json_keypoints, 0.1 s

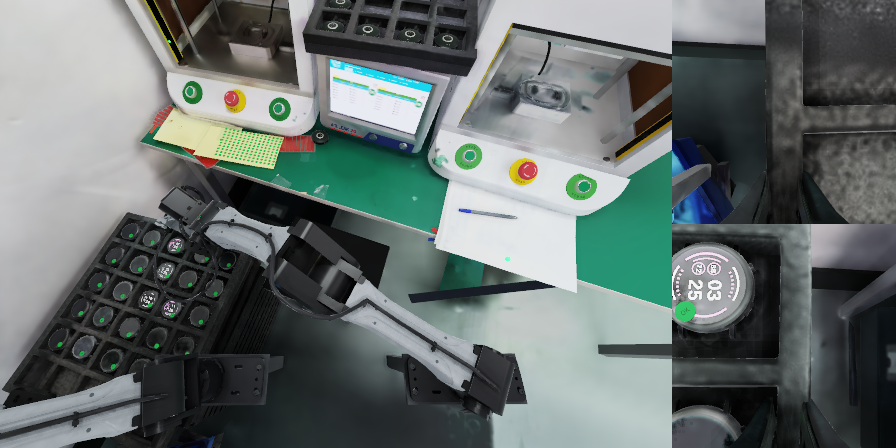R 314 344 -88, 19 50 -85, 96 -29 4, 15. L -56 597 -91, 17 34 -93, 95 -29 7, 15. Camera 52 2 569, 42 0 -91, 0 -100 0
{"right": {"points": [291.0, 284.5, 13.7, 296.9, 349.5, -88.5, 330.3, 339.3, -87.1]}, "left": {"points": [-77.2, 556.7, 20.5, -39.7, 592.1, -89.3, -73.0, 602.3, -91.8]}}

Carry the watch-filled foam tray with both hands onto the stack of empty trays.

{"right": {"points": [287.2, 282.4, 0.0, 295.6, 345.1, -102.5, 314.9, 339.6, -102.3]}, "left": {"points": [-77.3, 559.5, 8.3, -49.2, 599.3, -101.9, -68.4, 604.9, -102.9]}}
